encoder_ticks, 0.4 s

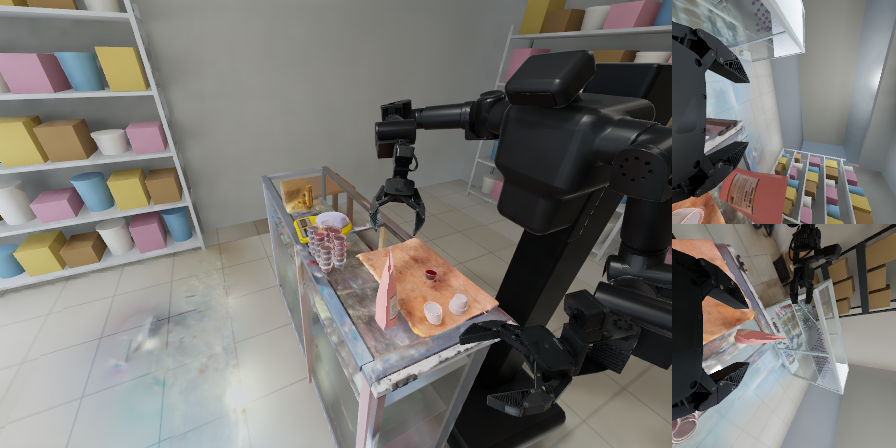R joints 102 -125 -103 -124 -86 43 -8, 449 4 219, 38 67 -64, 87 -49 0, 96. L joints 14 7 27 -127 6 33 -39, 478 330 144, 92 -27 -27, -28 -96 1, 103. Camera 783 530 618, -26 -82 -51, -95 31 0
3206,628,877,638,1069,2532,1958,96,2211,2125,2353,606,2117,2424,1609,103

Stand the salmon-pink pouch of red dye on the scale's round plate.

3218,581,891,679,1085,2525,1942,89,2211,2125,2353,606,2117,2424,1609,103
